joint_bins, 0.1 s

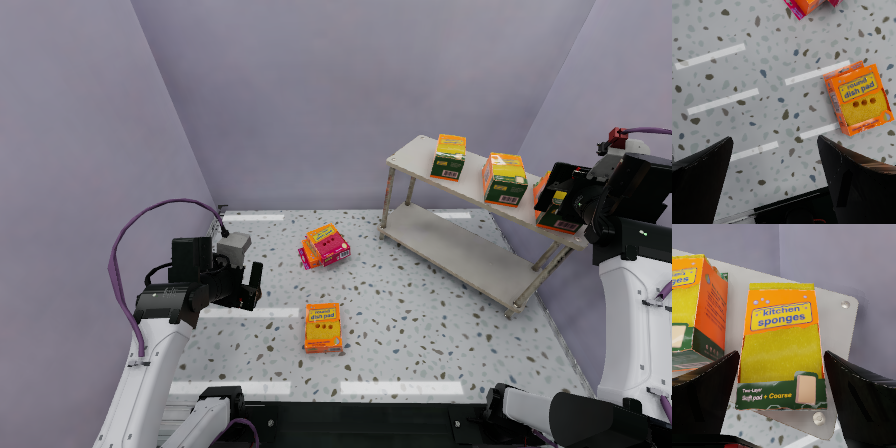R joints -20 70 92 -38 1 0, 339 -437 404, 89 -36 -29, -37 -93 0, 87. L joints 2 52 60 -55 12 13, 234 286 217, 67 -19 -72, -26 -96 1, 86. Camera -120 45 809, 70 2 -72, 1 -100 -2

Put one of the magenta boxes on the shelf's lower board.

134 125 134 117 133 126 255 128 128 128 128 128 128 255
